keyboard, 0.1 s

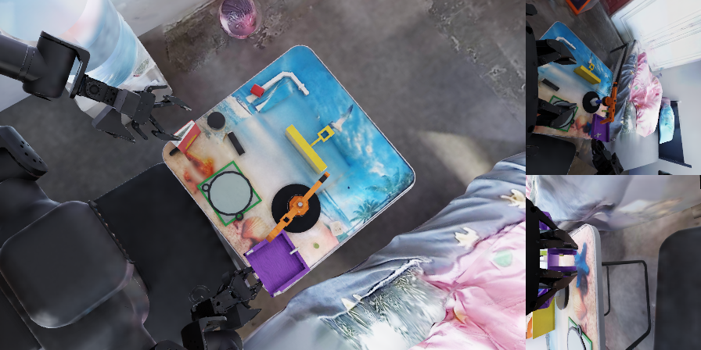R -25 1445 -116, 53 77 36, -55 -1 83, 34. L -189 1153 261, 84 48 -24, -36 17 -92, 65. Camera 1497, 0 99 12, 100 0 0

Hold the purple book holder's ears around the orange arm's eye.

R> a4 r3 s1 j1 x34 L> f5 s3 x6
